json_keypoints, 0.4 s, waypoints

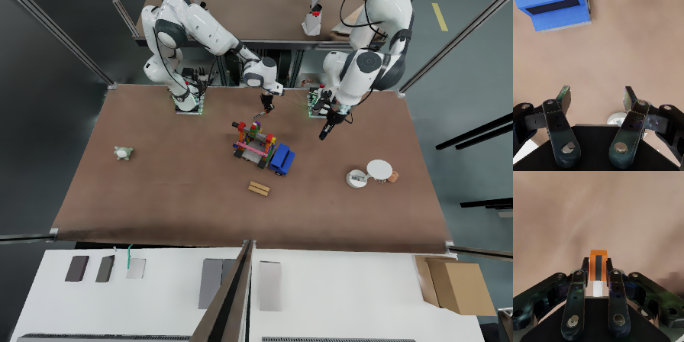R 115 85 110, 2 4 -100, 83 56 4, 22. L 448 353 360, 7 2 -100, -82 57 -5, 61. Camera 877 25 1053, -31 0 -95, -2 100 0
{"right": {"points": [112.7, 80.5, 230.1, 97.6, 73.2, 109.4, 132.5, 96.8, 111.0]}, "left": {"points": [439.8, 350.5, 480.2, 414.6, 375.9, 358.6, 481.5, 329.7, 362.3]}}

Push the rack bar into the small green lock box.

{"right": {"points": [136.2, 79.3, 286.6, 127.4, 75.0, 166.5, 141.9, 88.8, 166.7]}, "left": {"points": [447.6, 333.0, 479.6, 415.0, 346.6, 357.8, 489.8, 313.8, 361.6]}}
